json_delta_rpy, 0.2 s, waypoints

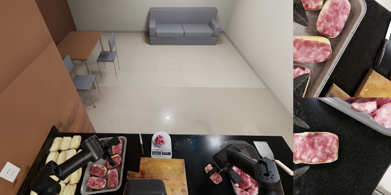R 352 -474 25, 0 0 -100, -50 86 0, 80. L 421 245 80, 14 -23 -96, -86 -51 0, 95. Camera -43 -23 1188, 70 3 -71, 3 -100 -1

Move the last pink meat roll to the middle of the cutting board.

{"right": {"position": {"x": -2.6, "y": 0.1, "z": -6.5}, "rotation": {"roll": 0.1, "pitch": 0.0, "yaw": -0.3}, "grip": 0.77}, "left": {"position": {"x": -0.5, "y": 0.7, "z": 0.1}, "rotation": {"roll": 0.1, "pitch": 0.2, "yaw": 0.2}}}
